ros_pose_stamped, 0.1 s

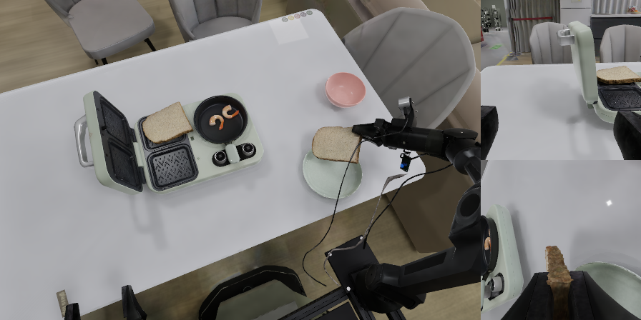R 366 -418 129, 66 46 -59, -27 -59 -76, 7. L 184 286 197, 100 -4 -6, -4 -100 -5, 83. Camera 156 19 784, 34 -14 -93, -34 -94 2
right_pose: {position: {x: 0.3661, y: -0.4176, z: 0.1294}, orientation: {x: -0.849, y: 0.276, z: -0.270, w: 0.360}}
right_gripper: {position: 0.0073}
left_pose: {position: {x: 0.1844, y: 0.2856, z: 0.1971}, orientation: {x: -0.727, y: 0.032, z: -0.686, w: 0.006}}
left_gripper: {position: 0.0832}

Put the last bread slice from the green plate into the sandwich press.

right_pose: {position: {x: 0.3689, y: -0.4166, z: 0.1387}, orientation: {x: -0.844, y: 0.286, z: -0.270, w: 0.366}}
right_gripper: {position: 0.0000}
left_pose: {position: {x: 0.1844, y: 0.2855, z: 0.1972}, orientation: {x: -0.727, y: 0.032, z: -0.686, w: 0.006}}
